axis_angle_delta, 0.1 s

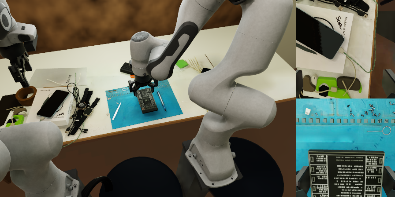R 357 -130 49, 0 -3 -100, 0 -100 3, 74. L 319 312 304, -4 2 -100, -100 1 5, 85. Camera -337 37 849, 62 -17 -76, -26 -96 0

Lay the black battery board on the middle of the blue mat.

right position: 0.7 0.9 -2.0; rotation: 0.98 0.18 0.10 2.1; gripper: 3.4
